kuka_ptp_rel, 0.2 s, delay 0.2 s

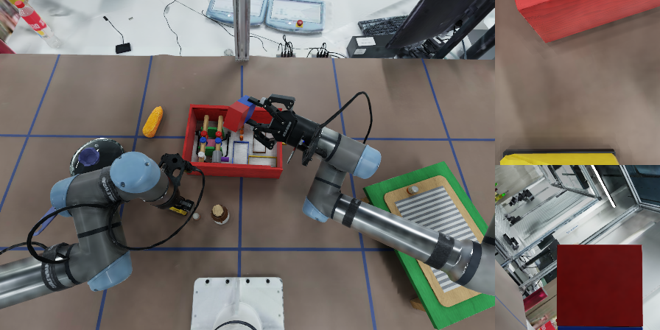R joints 33 -55 71 28 87 -34, 517 -30 305, 42 90 9, 50 -31 81, 50. L joints -25 -113 -109 -92 -107 -52, 333 187 67, -1 0 -100, -35 -94 0, 63. Camera 188 -20 788, 36 -1 -93, 0 -100 1

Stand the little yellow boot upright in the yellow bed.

R: GRIP(10.3)
L: PTP_REL {A1 0.09, A2 -0.04, A3 0.32, A4 -0.30, A5 0.06, A6 -0.06}
